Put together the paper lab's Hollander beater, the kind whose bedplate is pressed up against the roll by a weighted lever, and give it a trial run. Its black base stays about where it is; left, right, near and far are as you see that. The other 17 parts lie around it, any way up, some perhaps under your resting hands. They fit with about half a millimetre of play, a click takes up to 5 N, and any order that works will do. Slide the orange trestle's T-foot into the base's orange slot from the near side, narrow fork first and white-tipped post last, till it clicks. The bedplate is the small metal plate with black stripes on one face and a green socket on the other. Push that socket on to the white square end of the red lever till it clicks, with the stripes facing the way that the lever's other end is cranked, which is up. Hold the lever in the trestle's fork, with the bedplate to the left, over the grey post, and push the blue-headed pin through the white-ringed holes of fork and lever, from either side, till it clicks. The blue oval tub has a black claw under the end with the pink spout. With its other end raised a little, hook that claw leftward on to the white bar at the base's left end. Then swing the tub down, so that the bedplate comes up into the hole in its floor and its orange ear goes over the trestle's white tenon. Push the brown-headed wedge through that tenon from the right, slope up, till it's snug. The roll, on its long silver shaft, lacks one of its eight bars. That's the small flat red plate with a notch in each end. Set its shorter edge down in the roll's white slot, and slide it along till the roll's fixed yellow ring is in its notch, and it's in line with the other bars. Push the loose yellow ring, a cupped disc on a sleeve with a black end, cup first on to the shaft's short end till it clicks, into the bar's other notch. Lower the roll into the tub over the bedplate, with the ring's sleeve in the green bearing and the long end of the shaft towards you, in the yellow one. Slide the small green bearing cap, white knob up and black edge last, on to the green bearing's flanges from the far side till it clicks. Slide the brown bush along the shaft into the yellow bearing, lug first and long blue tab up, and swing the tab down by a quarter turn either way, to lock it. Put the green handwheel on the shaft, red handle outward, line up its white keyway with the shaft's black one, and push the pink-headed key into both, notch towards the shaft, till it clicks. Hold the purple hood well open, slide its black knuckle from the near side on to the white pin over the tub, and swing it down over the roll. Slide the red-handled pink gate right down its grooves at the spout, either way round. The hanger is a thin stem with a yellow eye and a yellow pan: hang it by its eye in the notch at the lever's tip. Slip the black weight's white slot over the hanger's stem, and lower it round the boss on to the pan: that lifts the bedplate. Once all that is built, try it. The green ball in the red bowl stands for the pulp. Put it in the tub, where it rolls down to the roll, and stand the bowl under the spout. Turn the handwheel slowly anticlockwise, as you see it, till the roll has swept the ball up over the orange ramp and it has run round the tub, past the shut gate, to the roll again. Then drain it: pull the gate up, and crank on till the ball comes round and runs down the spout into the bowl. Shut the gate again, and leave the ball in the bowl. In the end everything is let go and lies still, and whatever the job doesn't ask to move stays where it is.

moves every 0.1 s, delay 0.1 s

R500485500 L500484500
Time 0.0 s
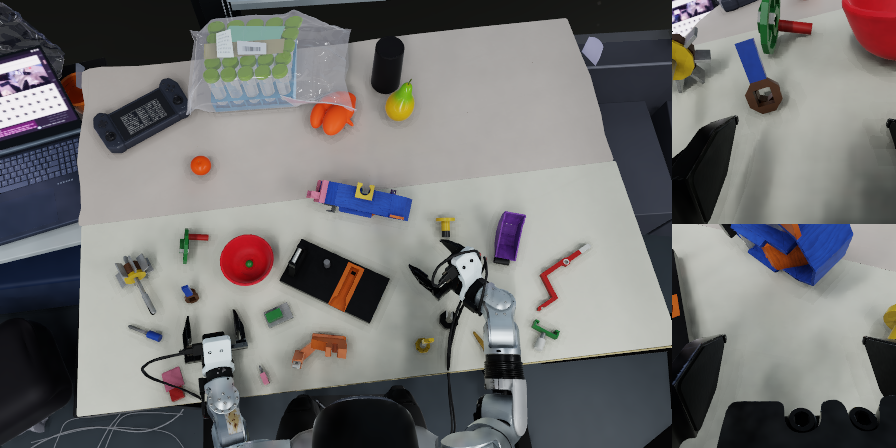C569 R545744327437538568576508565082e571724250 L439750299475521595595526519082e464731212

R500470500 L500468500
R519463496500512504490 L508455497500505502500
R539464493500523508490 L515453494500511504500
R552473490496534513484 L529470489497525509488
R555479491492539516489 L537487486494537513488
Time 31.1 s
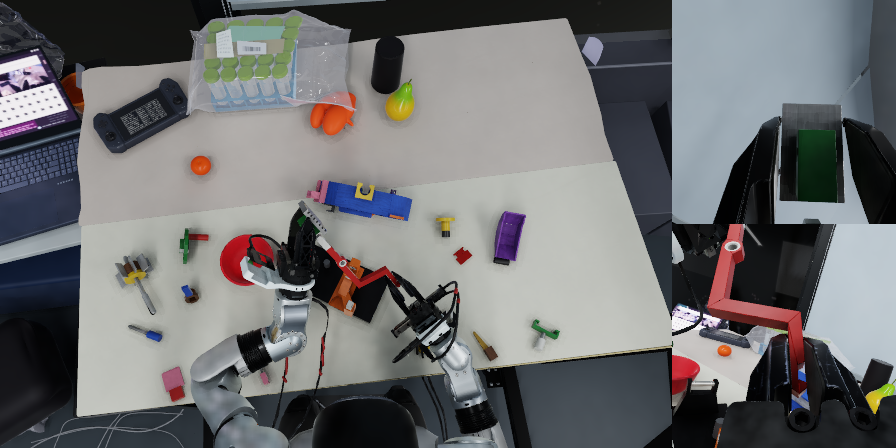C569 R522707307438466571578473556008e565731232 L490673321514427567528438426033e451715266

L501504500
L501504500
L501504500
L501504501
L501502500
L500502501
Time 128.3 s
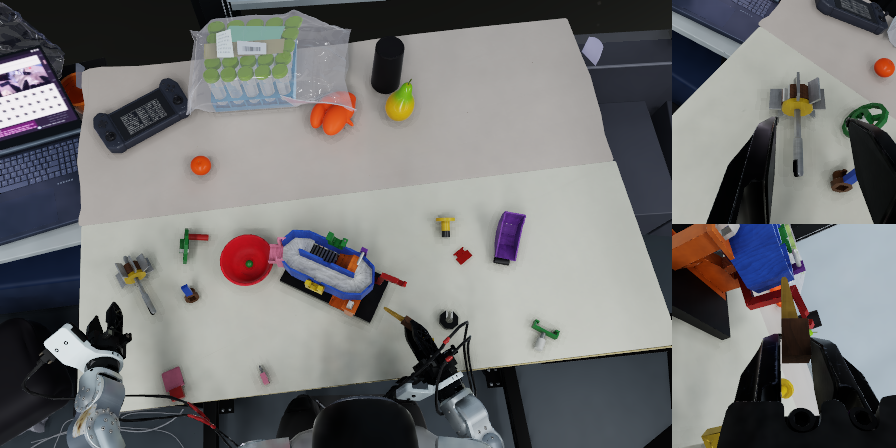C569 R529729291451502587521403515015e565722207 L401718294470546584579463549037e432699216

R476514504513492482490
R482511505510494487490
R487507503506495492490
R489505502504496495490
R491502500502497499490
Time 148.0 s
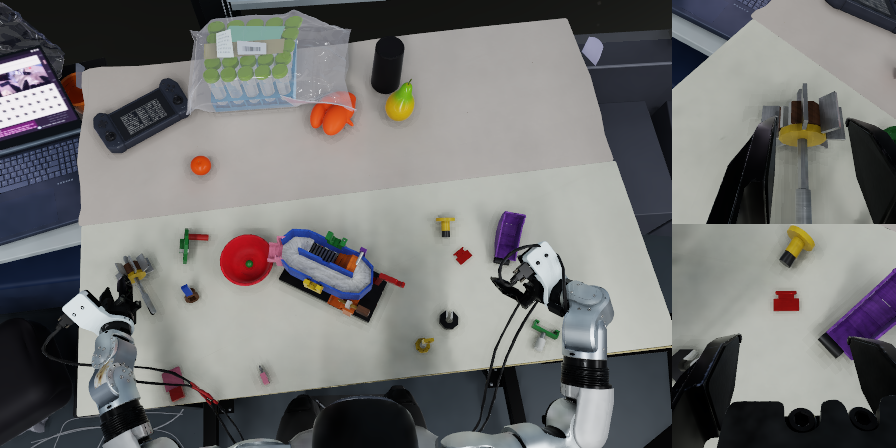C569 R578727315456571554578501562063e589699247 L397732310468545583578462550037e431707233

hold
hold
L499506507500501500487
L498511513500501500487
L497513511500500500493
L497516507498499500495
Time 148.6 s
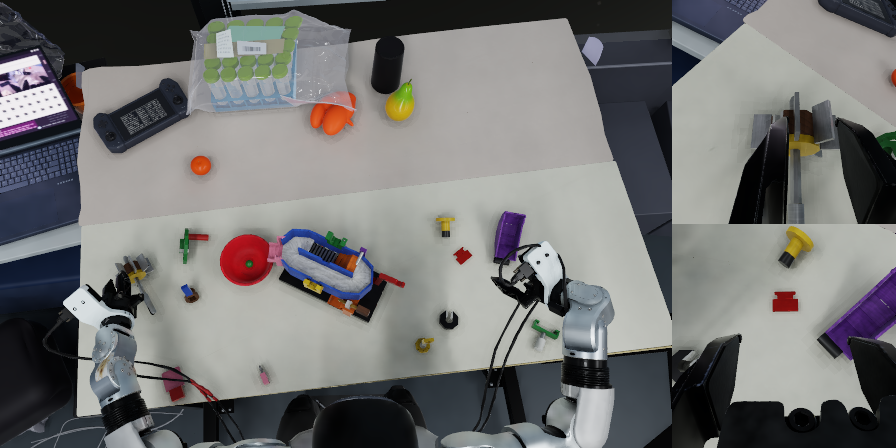C569 R579727315456571554578501562063e589699247 L397732314469544585579462549024e431707236

L498515507
L499513508
L499512505
L500512505
L500510506
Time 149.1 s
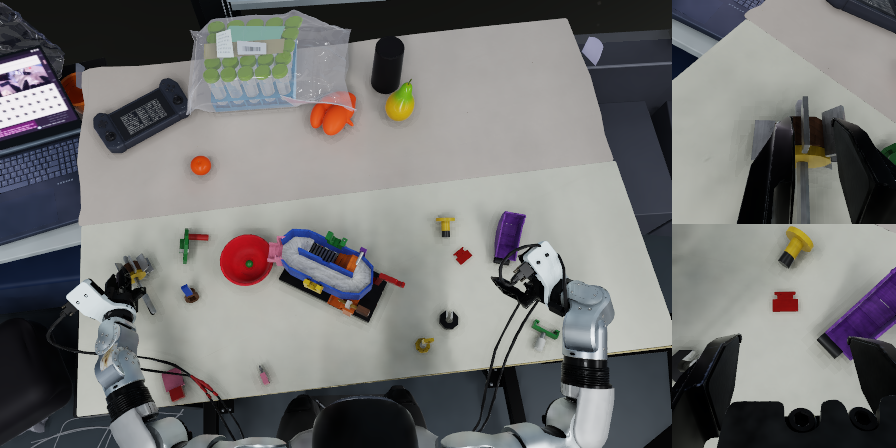C569 R579727315456571554578501562063e589699247 L396736317468544584578462550020e432708241

L500510506
L500509504
L501508503
L502506502500501500480
L503505502500501500480
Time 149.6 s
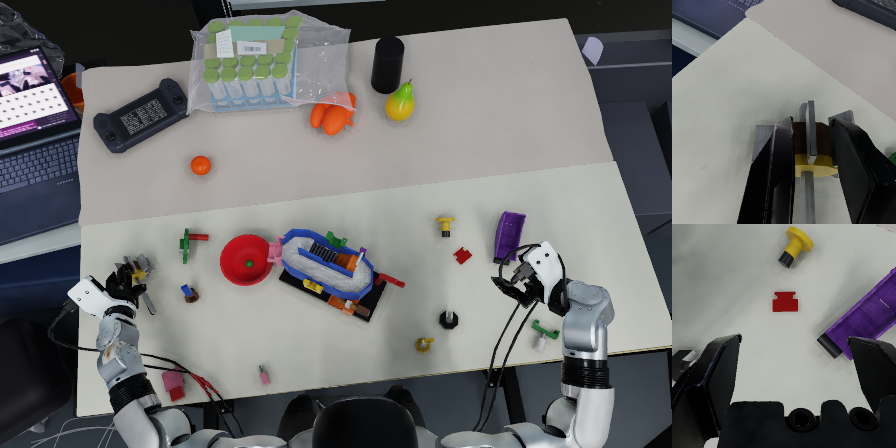C569 R579727315456571554578501562063e589699247 L395738318468545584578462550007e433708243

L503504502500501500494
L503504501
L503504501
L503504501
L503504501
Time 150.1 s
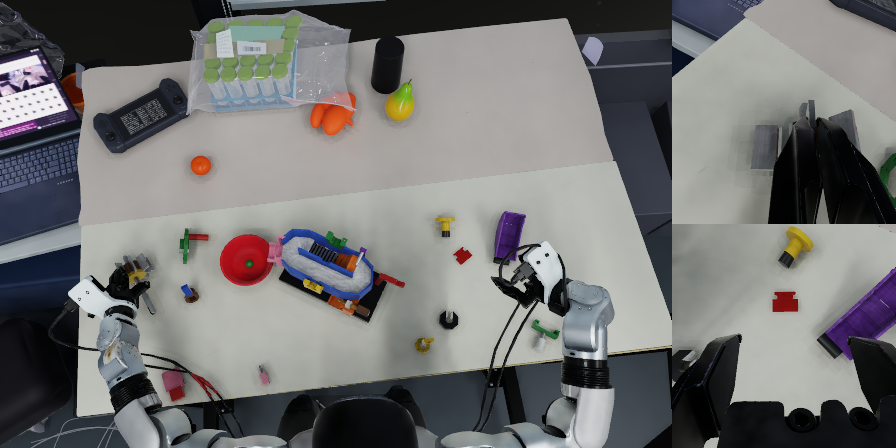C569 R579727315456571554578501562063e589699248 L395738318468544584578462549003e433708243

L503504500
L502504500
L502504499
L502503499
L501503499
L501503499
R494515508500500501500 L501503499
R487531516500499502500 L501503499
R484542520500499500500 L501503499
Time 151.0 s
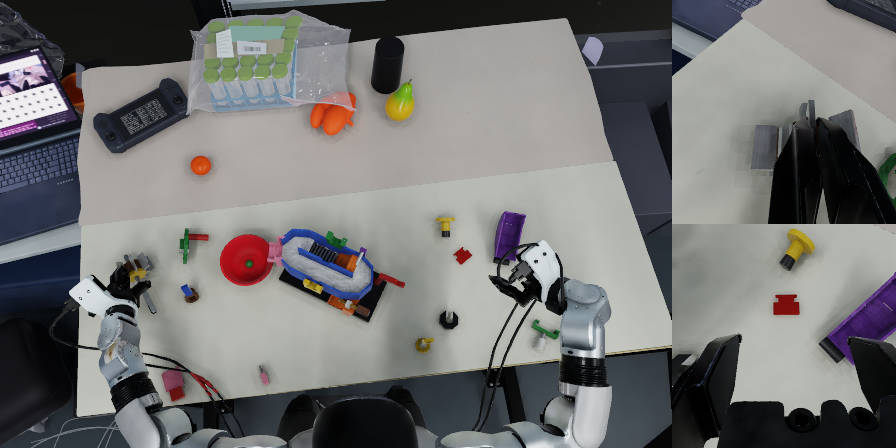C569 R575732319453569555578503563063e587702250 L395738319468543584579462549003e433708243

R486544519499499497500 L501502499
R490535514499500496500 L501502499
R493526509499500497500 L501503499
R497514504 L500502499
R498506502 L500502500
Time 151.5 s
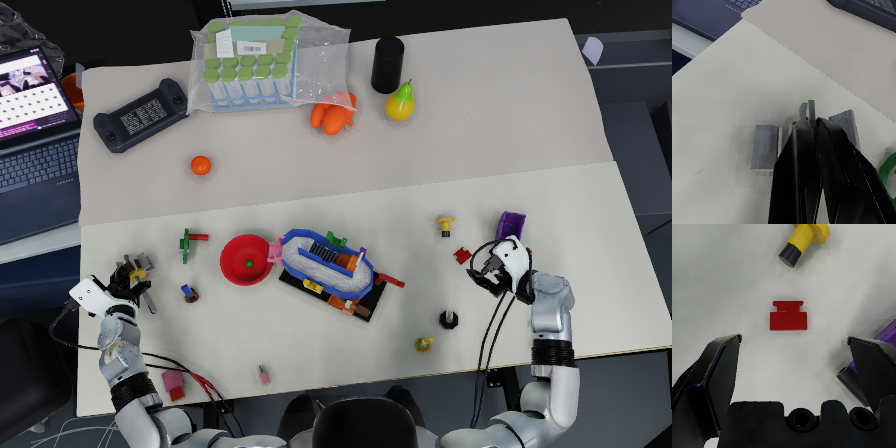C569 R572744323455571554578501563063e583708255 L395738319468543584579462549003e433708243

R498502500 L500502499
R497501500 L500502499
R497501500 L501502500
R497501500 L501502499
L500502499
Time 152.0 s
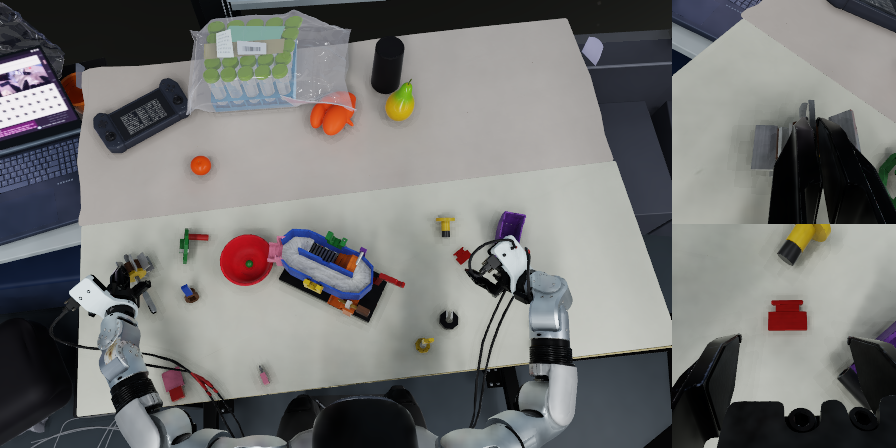C569 R571744324456571554578501563063e583708255 L395738319468543584579462549003e433708243

L500502500
L500502499
hold
L501502499
R499502501501500501500
R499505502502501502500
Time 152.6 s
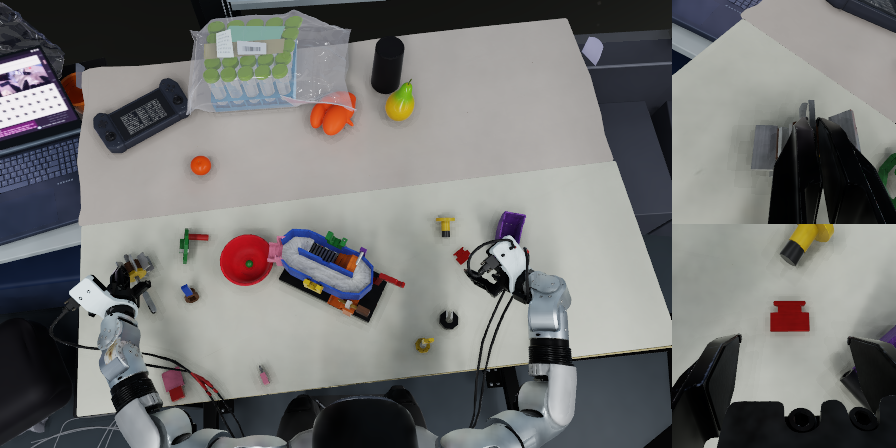C569 R571745324455571554577501563063e582709255 L395738319468543585579462549003e433708243

R499505503502501502500
R501506502502501502490
R501506503503501502490
R500505502503501502495
R501506502502501502494
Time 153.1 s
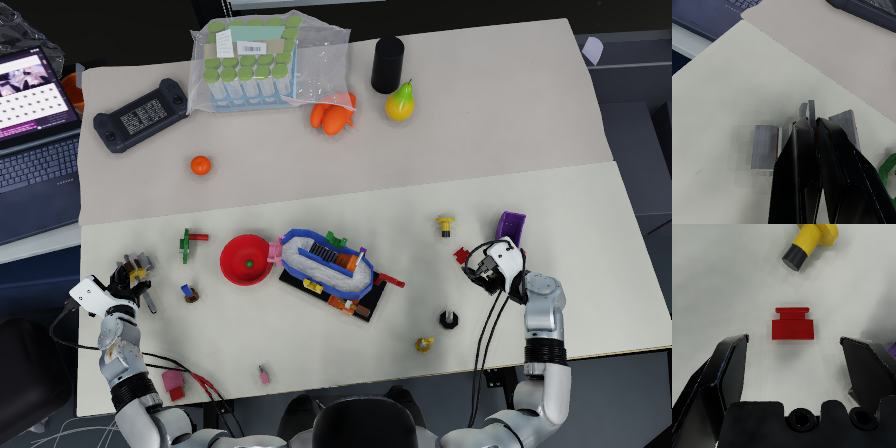C569 R569747325453568557578501563054e581711255 L395738319468543585579462549003e433708243

R501506502503501502494
R501506502502501502500
R499504503503500502495
R500506503
R499504503502500501500
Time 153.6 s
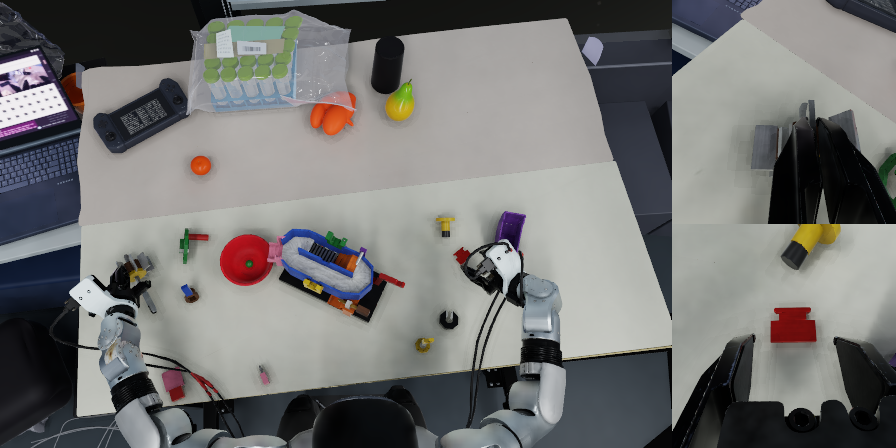C569 R569750326451565559578502563045e580713256 L395738319468543585579462549003e433708243

R499504504
R497505504
R498505503
R498505503
R497505504
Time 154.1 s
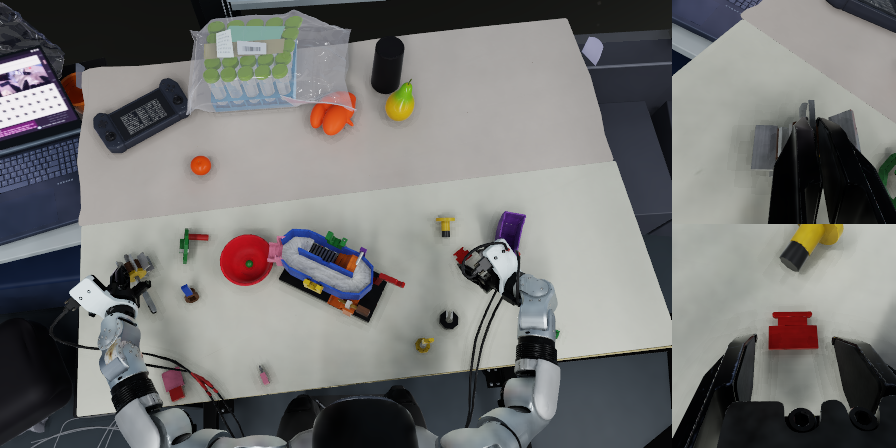C569 R568752327451564559578502562045e578714257 L395738319468543585579462549003e433708243

R497504504
R499504502
R499505501
R499505501
R499505501
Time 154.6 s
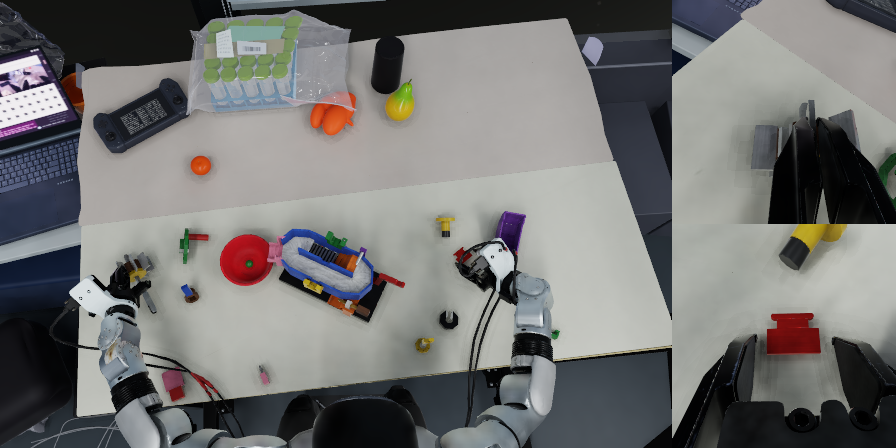C569 R567754328451564559578502562045e577714258 L395738319468543585579462549003e433708243

R500503501
hold
hold
hold
hold
